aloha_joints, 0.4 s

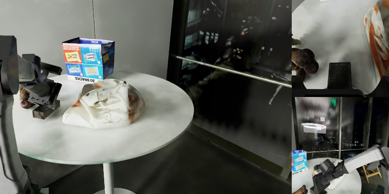R joints 40 103 72 -12 10 24, 372 296 39, 68 34 -66, 28 -94 -20, 45. Camera -141 -349 442, 84 34 -43, 39 -92 5
[0.701, 1.792, 1.265, -0.203, 0.182, 0.418, 0.61]

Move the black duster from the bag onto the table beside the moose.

[0.704, 1.781, 1.227, -0.187, 0.194, 0.428, 0.52]
